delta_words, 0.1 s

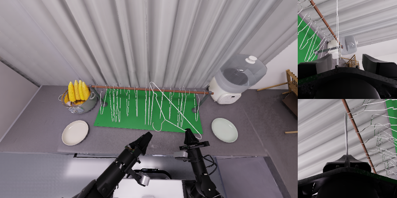R 199 526 138, -10 -4 99, -44 90 -1, 2. L -13 415 86, 64 14 75, 30 -95 -8, 60. Camera 865, 0 85 53, 100 0 0

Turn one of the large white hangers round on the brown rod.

R right 34 down 47 near 20 tipnear 2 cw 6 tipleft 17 close 2 L left 1 down 14 away 1 tipnear 2 ccw 1 tipleft 2 open 1
